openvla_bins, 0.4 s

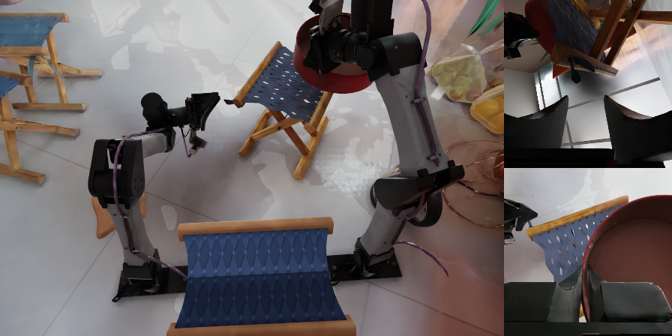R 140 -272 668, -55 -37 75, 77 -57 28, 6. L -112 -214 818, 99 -17 3, -4 -6 100, 51. Camera 850, -2 -52 -85

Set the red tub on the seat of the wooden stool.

94 138 132 123 116 111 0 128 128 128 128 128 128 152
